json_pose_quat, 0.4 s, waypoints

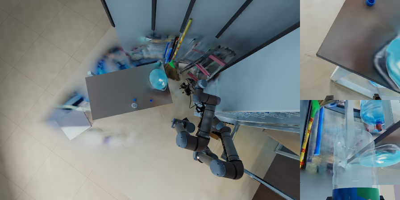R 198 408 228, 2 93 -36, -100 2 0, 53. L 144 610 226, -26 19 -95, 0 98 19, 50. Camera -272 614 1488, 6 9 -99, 82 -58 0
{"right": {"position": [0.198, 0.408, 0.228], "rotation": [0.405, -0.575, 0.590, 0.397], "gripper": 0.053}, "left": {"position": [0.144, 0.610, 0.226], "rotation": [0.132, 0.013, -0.987, -0.096], "gripper": 0.050}}

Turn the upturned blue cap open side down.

{"right": {"gripper": 0.013}, "left": {"position": [0.005, 0.705, 0.110], "rotation": [0.281, -0.046, -0.955, -0.088], "gripper": 0.051}}
